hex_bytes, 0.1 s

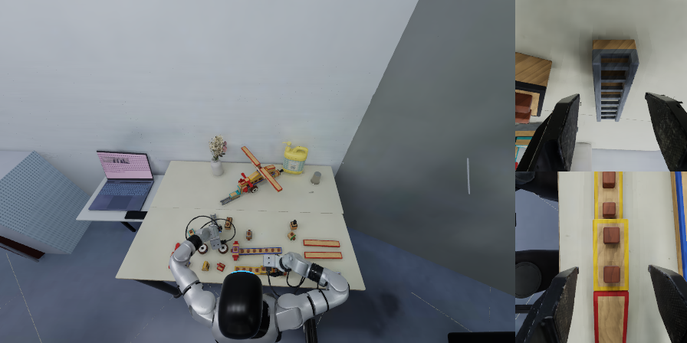R 55 991 245, -50 87 3, 5 -1 100, 51. L -241 1020 450, -13 87 47, -96 0 -28, 50. Camera 1066, 0 76 65, 100 1 0

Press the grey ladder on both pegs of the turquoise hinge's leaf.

8008008008008008005F280280380C8008008006A0
